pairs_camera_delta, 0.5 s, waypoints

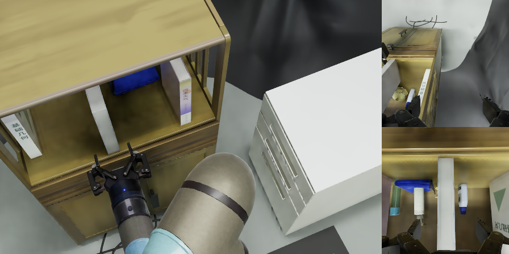R -193 61 1168, -34 -69 64, -94 31 -16, 80. L -442 136 804, -16 -1 99, -93 34 -15, 88. Camera 1215, 0 -45 -89

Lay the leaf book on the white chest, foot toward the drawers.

R: position x=-25 y=-60 z=+40 rotation rx=+0.2 ry=+0.4 rz=-0.3 grip=-26
